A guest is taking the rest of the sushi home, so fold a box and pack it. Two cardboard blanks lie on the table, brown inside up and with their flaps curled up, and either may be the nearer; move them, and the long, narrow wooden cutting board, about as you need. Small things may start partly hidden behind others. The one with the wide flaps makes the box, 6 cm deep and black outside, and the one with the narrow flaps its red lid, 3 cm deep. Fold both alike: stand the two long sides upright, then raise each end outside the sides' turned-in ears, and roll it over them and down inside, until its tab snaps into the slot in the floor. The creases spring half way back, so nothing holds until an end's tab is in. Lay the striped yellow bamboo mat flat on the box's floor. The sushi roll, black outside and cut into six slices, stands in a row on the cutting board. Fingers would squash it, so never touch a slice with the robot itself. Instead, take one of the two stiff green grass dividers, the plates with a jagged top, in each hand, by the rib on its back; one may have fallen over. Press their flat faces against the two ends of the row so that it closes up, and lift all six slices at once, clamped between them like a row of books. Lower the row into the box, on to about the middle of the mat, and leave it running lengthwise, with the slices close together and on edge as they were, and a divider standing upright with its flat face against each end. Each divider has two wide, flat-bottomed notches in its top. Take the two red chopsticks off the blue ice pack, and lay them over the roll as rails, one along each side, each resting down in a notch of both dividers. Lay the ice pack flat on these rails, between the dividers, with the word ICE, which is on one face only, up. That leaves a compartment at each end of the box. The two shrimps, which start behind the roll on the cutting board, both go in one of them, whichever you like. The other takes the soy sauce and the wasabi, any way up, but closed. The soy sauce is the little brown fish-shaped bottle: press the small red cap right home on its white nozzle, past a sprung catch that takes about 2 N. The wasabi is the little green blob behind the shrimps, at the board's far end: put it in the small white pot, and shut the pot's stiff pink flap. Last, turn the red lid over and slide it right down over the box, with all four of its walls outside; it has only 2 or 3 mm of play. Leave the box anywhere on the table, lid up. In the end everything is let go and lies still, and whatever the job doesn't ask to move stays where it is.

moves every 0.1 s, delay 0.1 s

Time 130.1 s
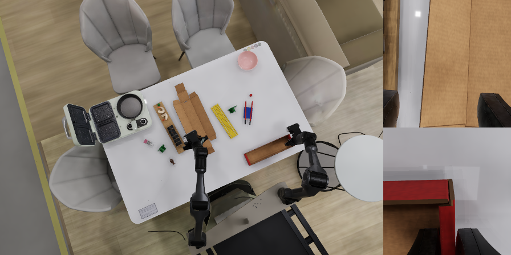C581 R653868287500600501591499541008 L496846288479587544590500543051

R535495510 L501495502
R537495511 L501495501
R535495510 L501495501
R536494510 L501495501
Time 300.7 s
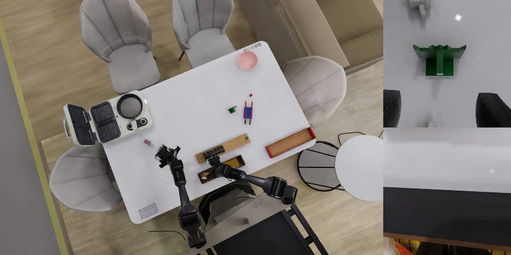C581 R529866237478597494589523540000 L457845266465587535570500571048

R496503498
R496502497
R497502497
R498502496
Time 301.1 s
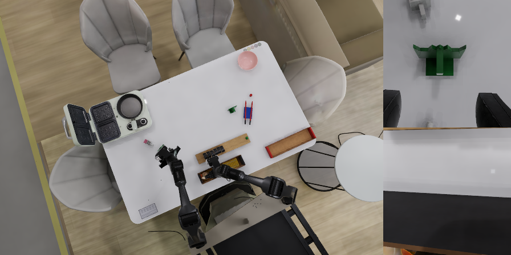C581 R527867237478597494589523539000 L457845266465587535570500571048

R497502496
R499503496
R502503497500499497500
R504503498500499497500
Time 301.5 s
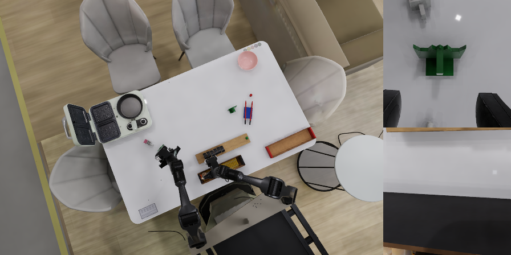C581 R524867236477597494589523539000 L457845266465587535570500571048

R504503498500499497500
R504503498500499497500
R504503498501499497500
R505503498501499497500
R504503498500499497500
R504503498500498497500
R504503498500498497500
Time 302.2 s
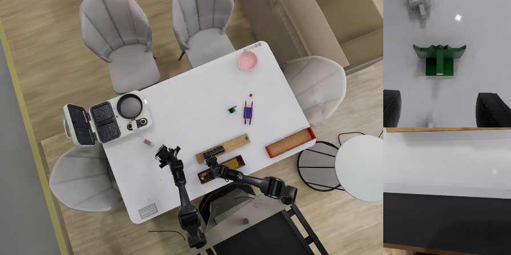C581 R524867236477597494589523539000 L457845266465587535570500571048

R505503499501498497500
R505503499501498497500
R505503498501498497500
R505503498500498497500
R510500501500498497500
R515497503501498497500
R517484504501498498500
R516471503
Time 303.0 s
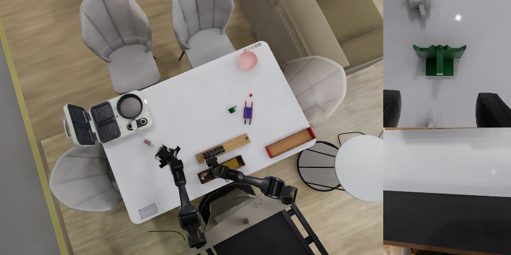C581 R525867236478597494589523540000 L457845266465587535570500571048

R514461504501499499500
R513457504
R512456504502499500500
R512457504
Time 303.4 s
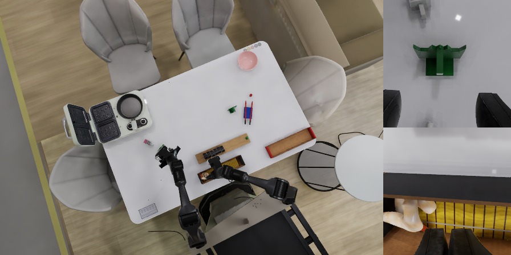C581 R527857236477597494588524540000 L457845266465587535570500571048

R516472518504500499508
R520486532506501498508
R522497543508501497506
R519501534506500497500
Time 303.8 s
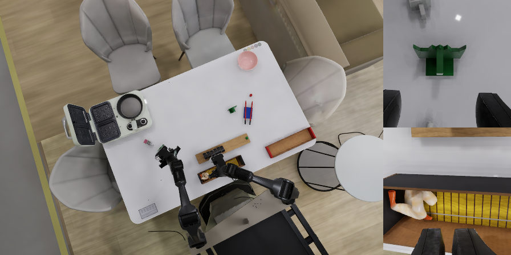C581 R530845242474597498588525540004 L457845266465587535570500571048

R520503534507499497506
R521503536507499497506
R521502542509499497500
R517502535507500498500
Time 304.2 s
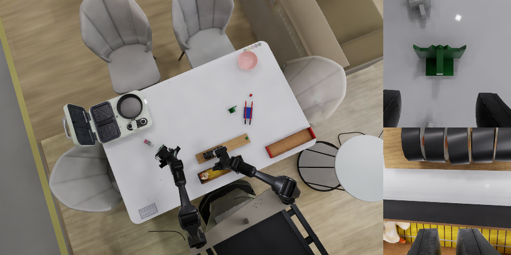C581 R535845251476597502589522540009 L457845266465587535570500571048

R517501535508500498506
R518501538508499498506
R520501542509499498500
R517501535508499498500
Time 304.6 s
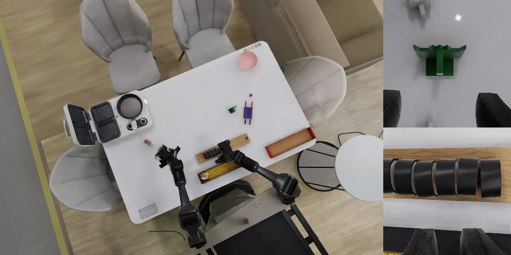C581 R540846264476597509589518541015 L457845266465587535570500571048

R517501536508499498507
R518501539509499498507
R519501543510499498500
R516501537508500498500
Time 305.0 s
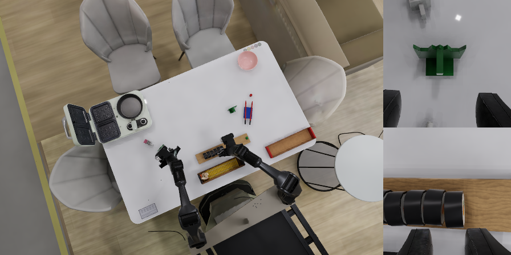C581 R544846273476596515589516542021 L457845266465587535570500571048

R516501537508500498506
R517501540508499498506
R518501546510499498500
R515501538508499498500
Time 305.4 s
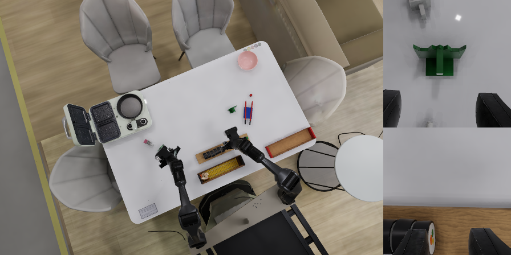C581 R550846286477595522590512542026 L457845266465587535570500571048

R515501538509500498506
R516500540509500498506
R518499546510500498500
R515498538509499498500
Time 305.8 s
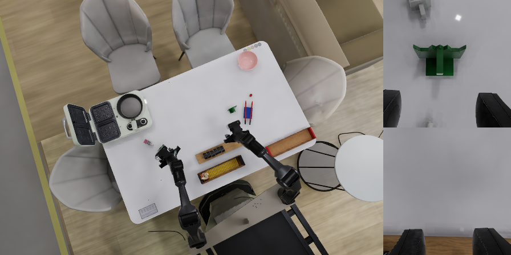C581 R554846297478593528590509542031 L457845266465587535570500571048

R516498538509499498507
R516497541510499498507
R518496545510499499500
R516496538509500499500
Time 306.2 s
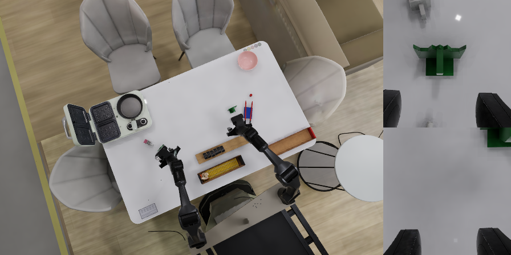C581 R558847306478592532591507542037 L457845266465587535570500571048

R514496534509500499506
R511495530508500499506
R510494528508499499500
R510493526508499498500
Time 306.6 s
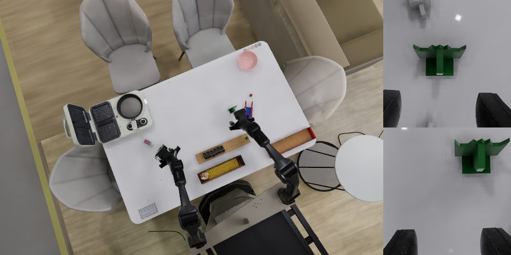C581 R562848317478590538591504541043 L457845266465587535570500571048

R509493523507499499500
R508492520507499499500
R507492518507499499500
R506492517506500499500
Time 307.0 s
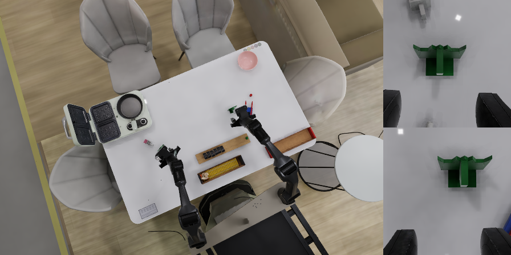C581 R564848321479589540591503542043 L457845266465587535570500571048

R506492517506500499500
R507491517506500499500
R507492514506500499500
R505492512506499499500
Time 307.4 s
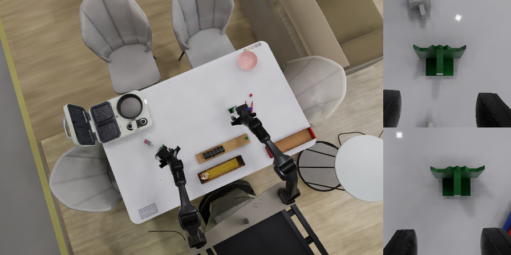C581 R565848324479589541591502542043 L457845266465587535570500571048

R504491510505499499500
R504491509505499499500
R504491509505500499500
R504492508505500499500
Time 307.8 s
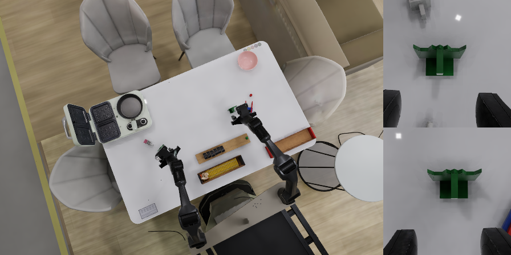C581 R565848325479588542591502542043 L457845266465587535570500571048

R504492508505500500500
R504491508505500500500
R504492508504500499500
R504492507504500499500
R504492507504500499500
R504492506504500499500
R504492506504500499500
R504492507504500499500
R504492506504500499500
R504492506504500499500
R504492507504500499500
R504492507504500499500
R504492506504500499500
R504492506504500499500
R504492506504500499500
R504492506504500499500
R504492507504500499500
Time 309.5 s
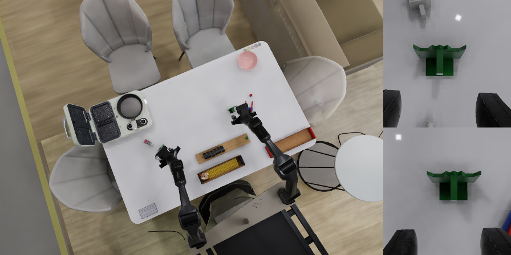C581 R565848325479588542591501542043 L457845266465587535570500571048

R503492506504500500500
R502493505503500500500
R502493504
R502493504
R501493504
R501493504
R502493504
R501493504
R501493504
R501493504
R502493504
R502493504
R501494503
R501494503
R501494503
R501494503
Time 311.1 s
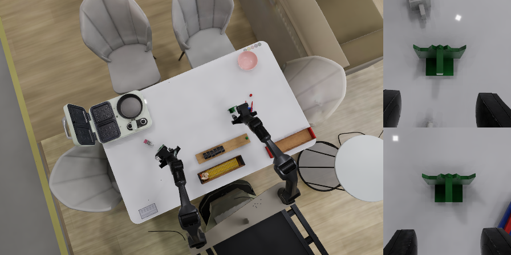C581 R566848326480588544591500542043 L457845266465587535570500571048

R501494503
R500495502
R500495502
R499496501
R499497501
R500498501
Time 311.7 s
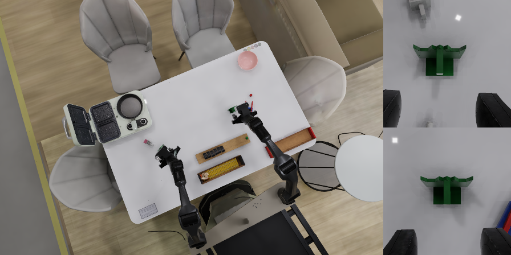C581 R566847327480587544591499542043 L457845266465587535570500571048

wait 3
R496506508 L493508506500499500492
R492513516501501501500 L487516512500497500492
R489521522500501500495 L482522516500495500491
R489528522499502500495 L481525516500494500495
R493523514498502499494 L486517511500496500500
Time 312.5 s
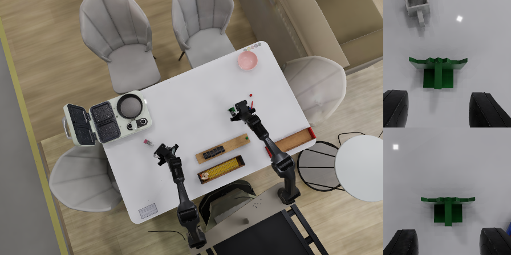C581 R563849332479586547591500542040 L453850270464587534568500573038

R497521506 L491514507
R499519502 L494513505
R500513501 L496509504
R499514501 L496510503
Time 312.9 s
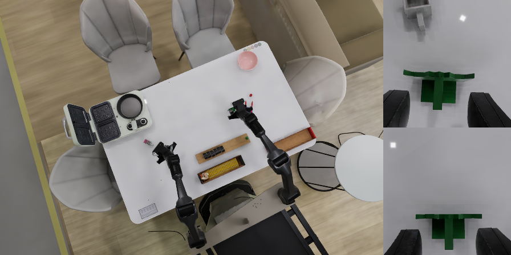C581 R562856335480587546591499542036 L451856272464587533566500575037

R499513502 L496510502
R499513502 L496510502
R500512500 L497509500
R501513499 L498510499
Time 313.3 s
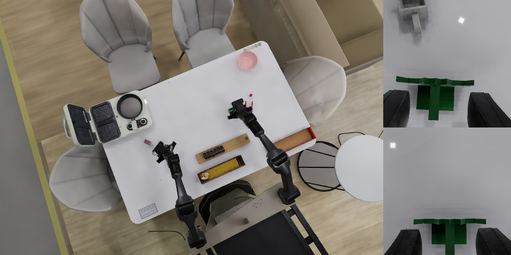C581 R561858336480586546591499542036 L450858273463587534566499575037

R501514499 L498511499
R501514500 L498511499
R500515500 L498512498
R501513499 L498510498
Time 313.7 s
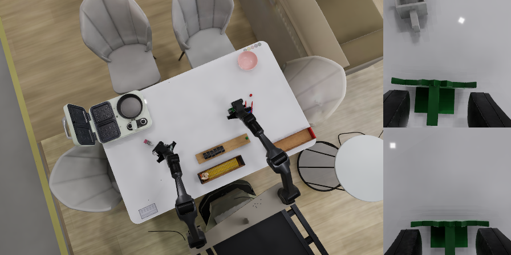C581 R561861336480586546591499542036 L450861273463587534566499575037

R501510499 L498507498
R501507498 L498504498
R501506498 L499503498
R501506498 L499503498
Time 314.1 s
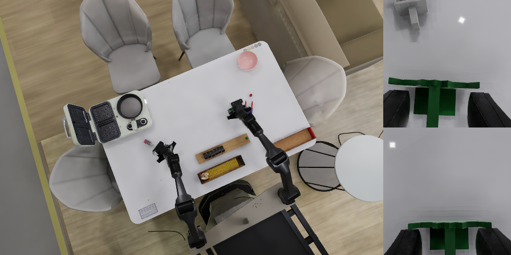C581 R561862337480586546591499542036 L450862273463587534566499575037

R501506498 L499503498
R501505498 L499503498
R501504498 L499503498
R500503499 L499502498
R500503499 L499502498
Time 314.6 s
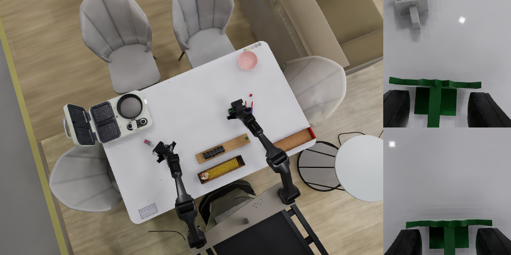C581 R562863336480587546591499541036 L450862273463587533566499575037

R500502499
R500502499
R500502499
hold
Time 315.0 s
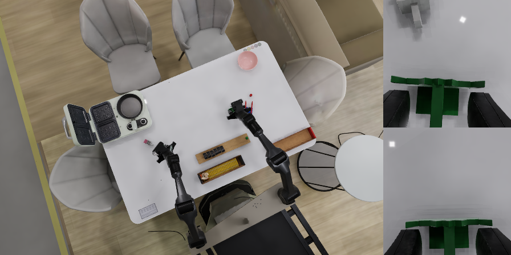C581 R562863336480587546591499541036 L449863273463587533566500575037

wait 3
R500501500500500500463 L500499500500499500463
R500501500500500500463 L500499500500500500463
R500501500500500500478 L500499501500500500479
R500501500500500500494 L500499501500500500494
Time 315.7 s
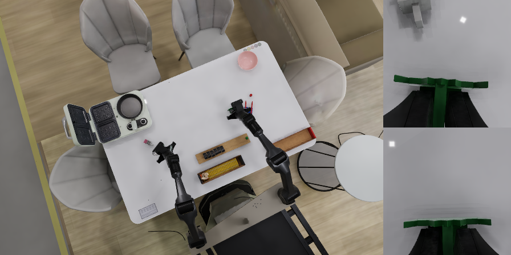C581 R562863336480587546591499541006 L449863273463587533566500575007

R500501500500500500494 L500499500500500500494
R500501500500500500494 L501499500500500500494
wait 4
R500490499 L501489500
R500479499 L501478500
R499469488500494500494 L509469498500506500494
R496460478500488500493 L518461497501513501494
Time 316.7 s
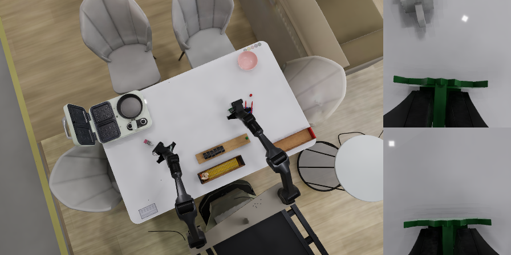C581 R562863336481587546591499540007 L449863272463587532566500575007

R493456468500481501494 L527459496501519501494
R491457463500478501493 L531464494500522500494
R491469462500476500493 L533473496500524500494
R490481463500476500493 L533480496500525500494
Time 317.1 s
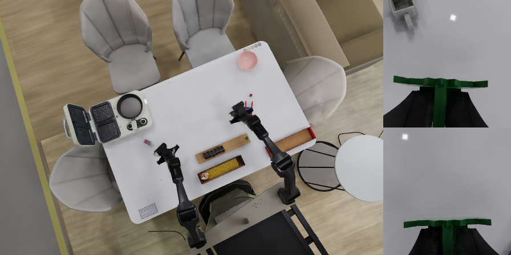C581 R561850328473587542583499556007 L455849270469587539579501562007

R490491465500475500493 L532489498501526500494
R490496467500475501493 L530494500502526499494
R489497469500475501493 L529497501502525499494
R488497469500475502493 L529499501502525499494
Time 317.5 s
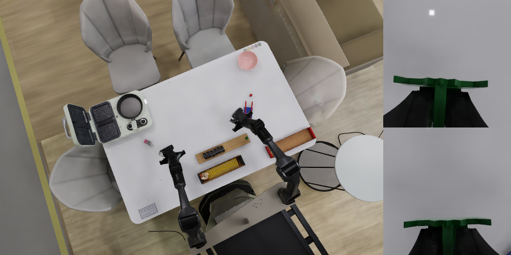C581 R560848317464588532565498576007 L464846267480588544593502538007

R488497469500476502493 L528499501503524499494
R488498468500476502493 L528499502503524499494
R489499467499476502493 L528498502503524499494
R489500466498475502493 L528498501503524498494
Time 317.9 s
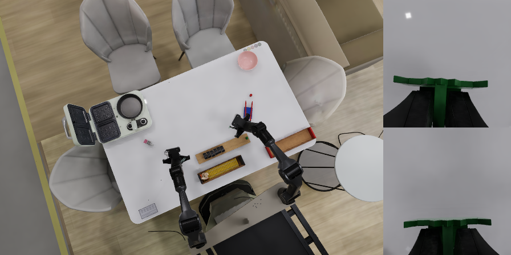C581 R558847309457587524543496590007 L472847266493588547599502511007

R489501464497475502493 L528499501503524498494
R489501461496474501493 L529500499502524497494
R489501460496475501493 L529501498501523497494
R489502459495474501493 L530501498501523497494
